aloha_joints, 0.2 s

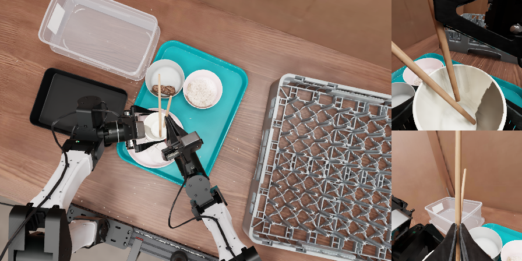R joints 49 115 51 67 5 13, 363 146 217, 71 70 10, 70 -68 -23, 6. L joints 14 93 39 2 69 51, 339 175 141, 44 -85 -27, -89 -46 1, 75. Camera 318 55 1034, 5 2 -100, 34 -94 0
[0.249, 1.630, 0.675, 0.028, 1.205, 0.897, 0.80, 0.856, 2.003, 0.891, 1.173, 0.086, 0.231, 0.06]

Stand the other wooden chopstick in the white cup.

[0.249, 1.630, 0.675, 0.028, 1.205, 0.897, 0.75, 0.858, 2.070, 0.850, 1.308, 0.105, 0.221, 0.01]
